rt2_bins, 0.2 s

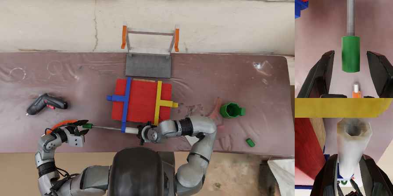R 143 29 85, 6 47 -88, -100 7 -3, 24. L 157 264 67, 39 -58 -71, -86 5 -51, 43. Camera 158 2 860, 17 -1 -98, 4 -100 2

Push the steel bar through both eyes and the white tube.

0 128 128 128 128 128 128 255 128 128 128 128 128 129 255
